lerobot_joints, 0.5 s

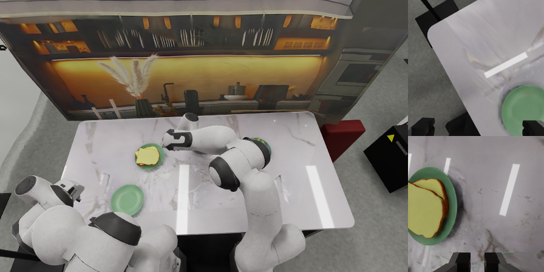R joints 18 37 14 -105 24 145 41, 559 148 103, -8 38 -92, 21 -90 -39, 12. L joints 35 -18 26 -150 11 133 38, 204 580 247, 0 0 -100, 86 -51 0, 78. Camera -94 -4 1219, 55 -1 -84, -5 -100 -2
{"right_j1.pos": 17.8, "right_j2.pos": 37.2, "right_j3.pos": 13.9, "right_j4.pos": -104.5, "right_j5.pos": 24.5, "right_j6.pos": 145.2, "right_j7.pos": 40.8, "right_grip.pos": 15, "left_j1.pos": 34.9, "left_j2.pos": -18.2, "left_j3.pos": 25.9, "left_j4.pos": -150.0, "left_j5.pos": 10.9, "left_j6.pos": 133.0, "left_j7.pos": 37.9, "left_grip.pos": 100}

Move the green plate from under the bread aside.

{"right_j1.pos": 19.2, "right_j2.pos": 52.3, "right_j3.pos": 15.2, "right_j4.pos": -85.0, "right_j5.pos": 24.4, "right_j6.pos": 140.2, "right_j7.pos": 39.7, "right_grip.pos": 22, "left_j1.pos": 34.9, "left_j2.pos": -17.2, "left_j3.pos": 25.9, "left_j4.pos": -149.7, "left_j5.pos": 10.1, "left_j6.pos": 133.8, "left_j7.pos": 37.6, "left_grip.pos": 100}
